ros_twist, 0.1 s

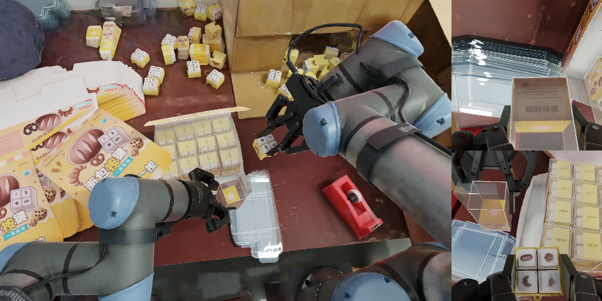R 341 -147 185, -19 63 -76, 96 29 0, 42. L 246 -47 99, 17 -62 -77, 97 26 1, 51. Camera 72 3 747, 42 -9 -90, -10 -99 5

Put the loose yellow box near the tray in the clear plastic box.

right_twist: {linear: {x: -0.169, y: 0.030, z: 0.121}, angular: {x: 0.10, y: 0.08, z: -0.08}}
right_gripper: {position: 0.001}
left_twist: {linear: {x: 0.000, y: 0.000, z: 0.000}, angular: {x: 0.00, y: 0.00, z: 0.00}}
left_gripper: {position: 0.011}
